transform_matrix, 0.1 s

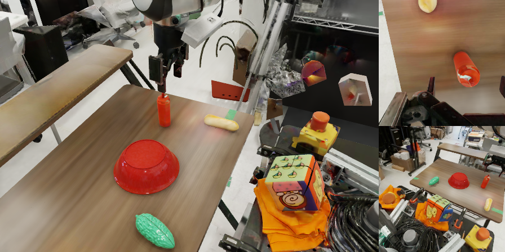R 639 -160 134, 3 2 -100, 0 100 2, 81. Camera 275 431 570, 35 -68 -64, -89 -46 0
matrix: -1.000 -0.003 0.028 0.639 -0.003 1.000 0.018 -0.160 -0.028 0.017 -0.999 0.134; gripper: 0.081

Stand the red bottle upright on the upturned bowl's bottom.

matrix: -1.000 0.004 -0.007 0.649 0.004 1.000 0.000 -0.158 0.007 0.000 -1.000 0.133; gripper: 0.080
